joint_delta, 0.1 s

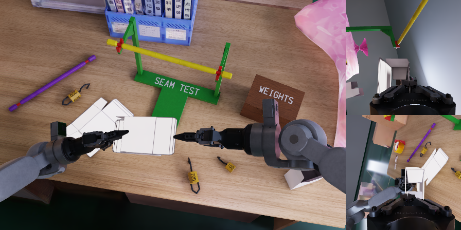R joints 44 43 -96 109 152 -31 -14, 402 52 275, -1 91 -41, 26 -39 -88, 1. L joints 45 -25 37 -79 -117 28 83, 408 188 214, 30 -84 46, -26 39 88, 2. Camera 92 -6 1163, 38 8 -92, 21 -98 0

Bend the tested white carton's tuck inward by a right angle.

R475499504484473498446499 L500500500500500500500498
